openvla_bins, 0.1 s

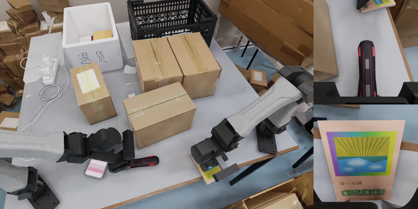R 179 187 784, -7 51 86, -91 32 -26, 57. L -115 228 711, 65 38 66, 14 80 -59, 32. Camera 766, 0 -58 -81

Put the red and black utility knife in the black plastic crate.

128 128 128 128 128 128 199 129 127 126 128 128 128 51
